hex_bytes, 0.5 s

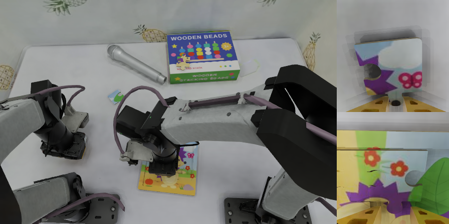R -20 616 198, -1 100 2, 9 -2 100, 23. L -274 619 229, -2 100 1, 99 3 -15, 10. Camera 635, -2 87 50, 100 2 0

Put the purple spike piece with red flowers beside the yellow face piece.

8038008097FF7EB803BF180580280080C8027FFF3C
